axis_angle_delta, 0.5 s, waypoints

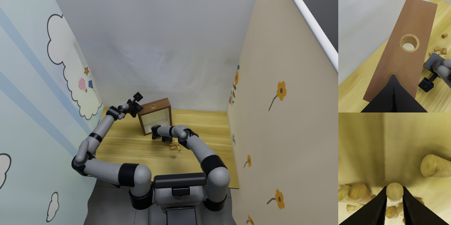R 425 9 15, -2 -34 -94, 100 -6 0, 21. L 531 188 281, 44 -57 -69, -81 -59 -2, 0. Camera -145 33 1277, 54 -2 -84, -6 -100 -2

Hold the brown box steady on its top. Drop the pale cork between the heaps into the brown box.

right position: 0.1 0.0 0.4; rotation: -0.18 -0.24 -0.95 0.1; gripper: 1.6
left position: -0.6 0.0 -0.9; rotation: 0.09 1.00 -0.03 1.8
